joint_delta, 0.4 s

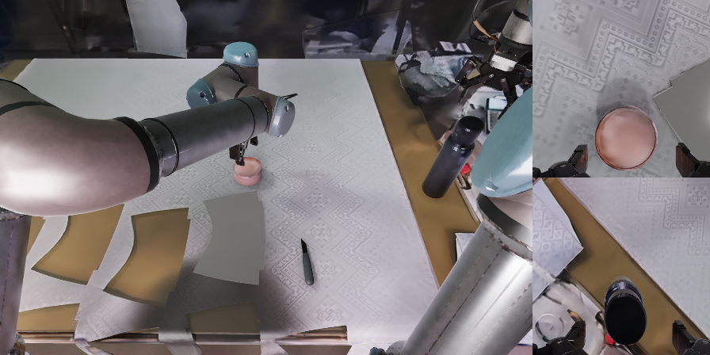R joints 63 -70 72 -91 -90 18, 629 -501 293, 0 0 -100, 70 72 0, 87. L joints 58 -54 76 -112 -90 -99, 671 60 99, -1 1 -100, -92 39 1, 88. Camera 3 -4 760, 66 1 -75, 1 -100 0

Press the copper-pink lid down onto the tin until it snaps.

R500500500500500500499 L501498499501500501499
